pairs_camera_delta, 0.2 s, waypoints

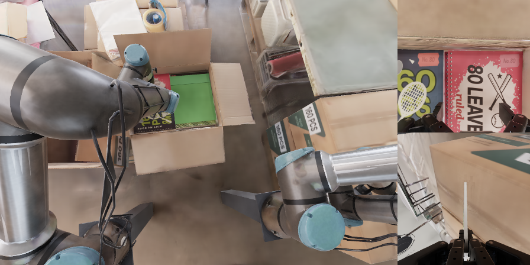R 725 248 741, 69 55 48, -18 -51 84, 6. L -239 -202 950, -10 18 98, -15 -98 17, 88. Camera 1150, 10 -24 -97

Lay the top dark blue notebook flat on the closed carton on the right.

R: position x=-5 y=+5 z=+11 rotation rx=-0.1 ry=+0.1 rz=+0.5 grip=+18 | L: rotation rx=+0.0 ry=-0.1 rz=-0.1
